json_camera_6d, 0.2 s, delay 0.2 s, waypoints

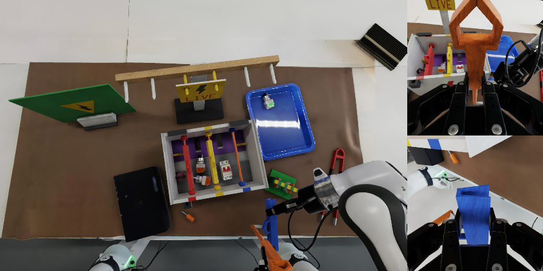R 235 261 635, -64 51 58, 73 15 67, 37. L 158 286 452, 1 -72 69, 100 -3 -5, 20. Camera 866, 2 -15 -99
{"right": {"position": [0.235, 0.261, 0.635], "rotation": [-0.253, -0.848, 0.465, 0.725, 0.152, 0.671], "gripper": 0.037}, "left": {"position": [0.158, 0.286, 0.452], "rotation": [-0.055, -0.691, -0.721, 0.998, -0.029, -0.049], "gripper": 0.020}}

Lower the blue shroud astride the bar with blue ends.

{"right": {"position": [0.225, 0.264, 0.646], "rotation": [-0.274, -0.855, 0.441, 0.677, 0.154, 0.719], "gripper": 0.000}, "left": {"position": [0.157, 0.285, 0.451], "rotation": [-0.054, -0.701, -0.711, 0.998, -0.025, -0.051], "gripper": 0.000}}
